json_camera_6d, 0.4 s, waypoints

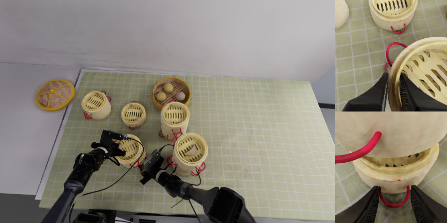R -116 254 880, -65 -19 74, 62 -69 37, 41. L -235 149 818, 12 -9 99, 96 26 -10, 15. Camera 926, 1 -46 -89
{"right": {"position": [-0.116, 0.254, 0.880], "rotation": [-0.438, -0.701, -0.563, 0.625, -0.687, 0.370], "gripper": 0.041}, "left": {"position": [-0.235, 0.149, 0.818], "rotation": [0.244, -0.963, -0.113, 0.962, 0.255, -0.096], "gripper": 0.015}}

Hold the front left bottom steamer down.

{"right": {"position": [-0.116, 0.254, 0.880], "rotation": [-0.438, -0.701, -0.563, 0.625, -0.687, 0.370], "gripper": 0.000}, "left": {"position": [-0.229, 0.153, 0.826], "rotation": [0.227, -0.963, -0.146, 0.964, 0.244, -0.107], "gripper": 0.000}}
